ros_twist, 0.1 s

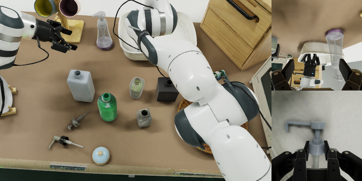R 745 -61 28, 11 2 -99, 97 -22 10, 33. L 641 254 154, 30 -71 -63, 92 40 -1, 87. Camera -3 1 851, 52 -1 -86, 4 -100 4

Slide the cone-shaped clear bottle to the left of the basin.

right_twist: {linear: {x: 0.000, y: 0.000, z: 0.000}, angular: {x: 0.00, y: 0.00, z: 0.00}}
right_gripper: {position: 0.000}
left_twist: {linear: {x: -0.106, y: 0.040, z: 0.006}, angular: {x: -0.08, y: -0.07, z: -0.34}}
left_gripper: {position: 0.087}
